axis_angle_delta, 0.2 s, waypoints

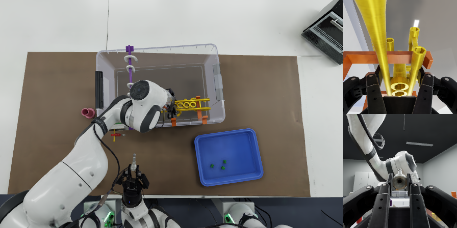R 329 144 240, 84 -11 52, -14 -99 2, 27. L 607 -26 81, 2 -37 -93, 100 10 -2, 57. Camera 460 4 891, 13 -1 -99, 1 -100 1

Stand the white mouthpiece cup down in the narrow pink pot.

right position: 0.0 0.1 0.0; rotation: -0.55 -0.64 0.53 0.3; gripper: 0.0
left position: 0.2 -0.2 -0.1; rotation: -0.43 -0.89 0.13 0.6; gripper: 1.6
